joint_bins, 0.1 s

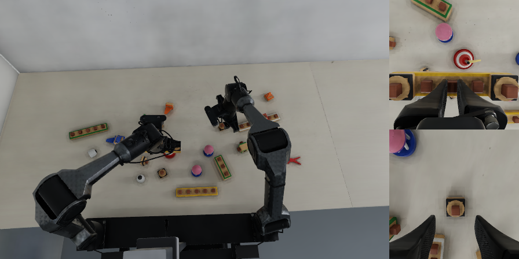R joints 12 122 -89 6 61 -101, 403 -197 63, -2 6 -100, 94 34 0, 51. L joints -48 99 -73 11 60 -48, 271 61 153, 21 1 -98, -5 -100 -2, 13. Camera -40 -48 1013, 40 -3 -92, -5 -100 1

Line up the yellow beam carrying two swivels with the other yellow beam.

128 127 129 128 128 128 133 116 115 146 131 126 112 0
